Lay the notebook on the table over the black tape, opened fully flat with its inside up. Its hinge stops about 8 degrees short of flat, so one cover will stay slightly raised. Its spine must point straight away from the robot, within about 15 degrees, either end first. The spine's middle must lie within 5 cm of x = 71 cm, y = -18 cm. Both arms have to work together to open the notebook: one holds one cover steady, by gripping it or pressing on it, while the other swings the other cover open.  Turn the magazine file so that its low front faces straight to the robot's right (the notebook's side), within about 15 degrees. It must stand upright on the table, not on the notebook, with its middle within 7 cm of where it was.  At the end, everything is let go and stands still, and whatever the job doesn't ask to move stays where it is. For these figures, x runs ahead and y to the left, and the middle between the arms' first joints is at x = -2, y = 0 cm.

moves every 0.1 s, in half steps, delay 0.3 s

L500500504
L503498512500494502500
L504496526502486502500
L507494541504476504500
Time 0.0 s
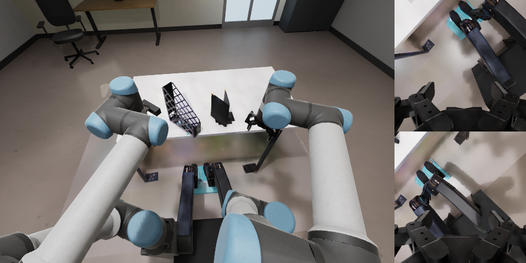C551 R566655367498600500578501438085 L441650359500600502580501440085

L509492557504470504500
L512492569505462506500
L515492582505458506500
L519494590507452507500
L522496598509448507500
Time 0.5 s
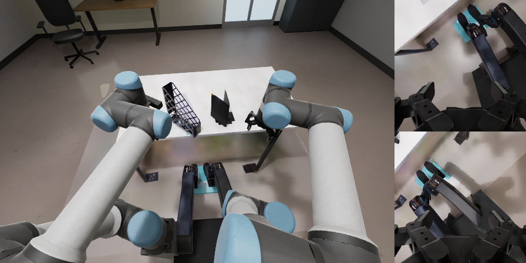C551 R566655367498600500578501438085 L443649369497600504589504455085

L523500604511444507500
L525504610514444505500
L529508615514442505500
L531514615516442503500
L533518615516440503500
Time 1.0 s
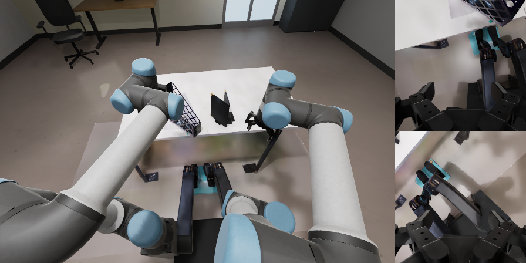C551 R566655367498600500578501438085 L447648391490599509599511495085

L533522611518442503500
L533524607516444503500
L532526601518448501500
L530528595516450499500
L529530587516454499500
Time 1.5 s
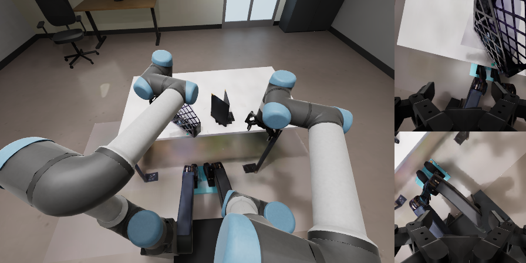C551 R566655367498600500578501438085 L454650414482597515592511536085

L528530577514460499500
L523528564514466499500
L520524552512472499500
L515520537508480501500
L510514523504488500500
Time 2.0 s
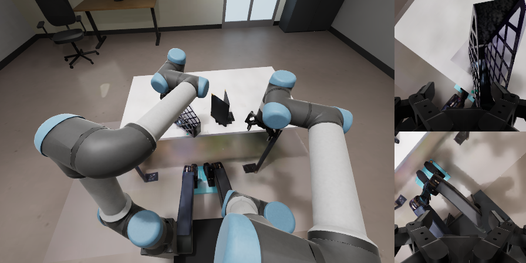C551 R566655367498600500578501438085 L460656434476595520573504568085

L505510510
L502506502
L500504500
hold
hold
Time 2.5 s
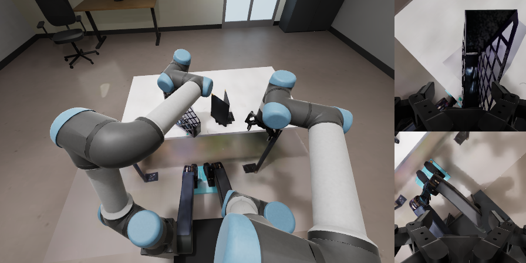C551 R566655367498600500578501438085 L463659440474594522565500576085

L500504500
L500504500
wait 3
R501496508
R502486530500492500500
R503474564500484500500
R502464602500476500500
R499462636500470500500
R492466666500464498500
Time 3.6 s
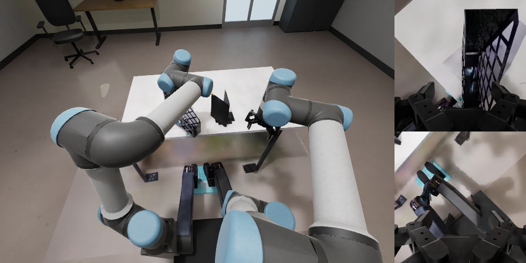C551 R566653370498600500580501440085 L463659440474594522564500576085

R483478687500460498500
R469496702500458498500
R457516709500456500500
R445536708500456500500
R434552695500458500500
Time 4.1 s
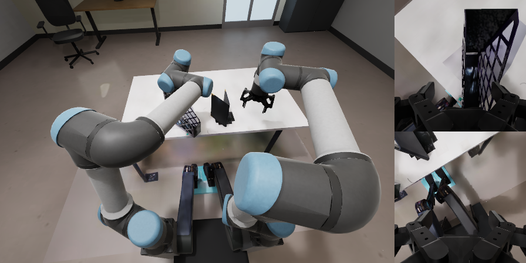C551 R564646404499600499592501462085 L463659440474594522564500576085

R427566679500460498500
R425572652500464498500
R431570625500470500500
R444560590500478500500
R463540555500486500500
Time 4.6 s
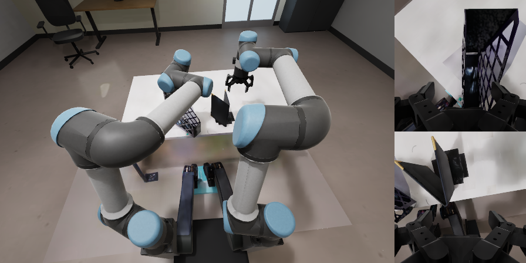C551 R551656447500600500600500493085 L463659440474594522564500576085

R482520525500494500500
R493506507
R498504502
hold
hold
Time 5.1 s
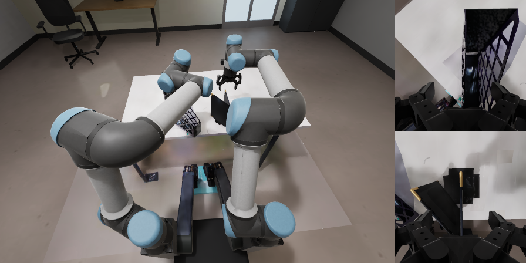C551 R542665463500600500600500506085 L463659440474594522564500576085

hold
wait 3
R500510498500498500460 L502508498500500500460
R502522496500496500460 L506518499500500500460
R504526494500494500460 L506520499500500500460
R504526496500496500464 L502520502500500500466
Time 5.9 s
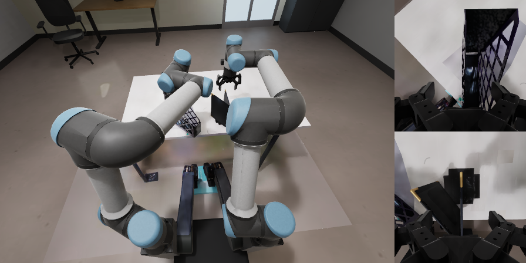C551 R542666463500600500600500506084 L463659440474594522564500576083

R504526496500500500480 L498518504500500500482
R502528498500500500488 L498522504500500500491
R504528496 L498520504
R504528498 L496518504
R502526496 L494516505
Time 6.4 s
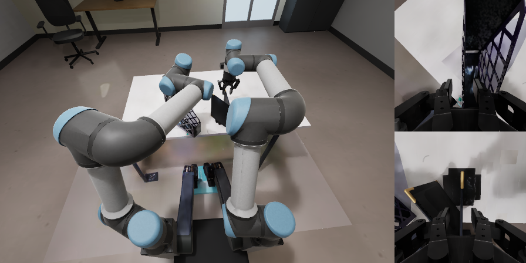C551 R542671463500600500600500509033 L463664440474594521564501576033

R502524498 L494516505
R502522496 L494516505
R502522496 L494514505
R502520496 L494512503
R502518498 L494510503
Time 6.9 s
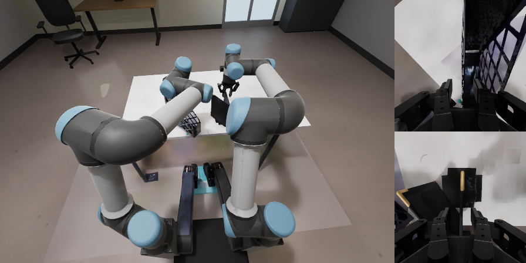C551 R542676463500600500600500509032 L463668441474594521564501576033

R502516498 L496506504
R502512496 L496506504
R502508496 L496508504
R502504496 L494508503
R502502496 L494508503
